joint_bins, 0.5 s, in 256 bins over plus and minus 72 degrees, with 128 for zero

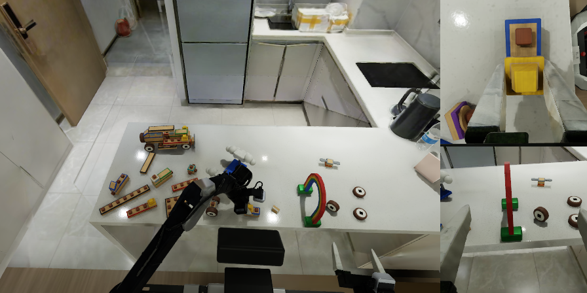R joints -1 -1 -2 1 -3 0, 137 -344 236, 100 -8 -2, -8 -100 -2, 99. L joints -42 148 -117 39 -21 51, 348 -60 49, -5 -49 -87, -100 9 0, 31. Camera -76 50 957, 64 2 -77, 4 -100 1

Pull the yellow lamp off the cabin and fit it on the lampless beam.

128 128 128 128 128 128 255 128 126 115 142 128 128 0
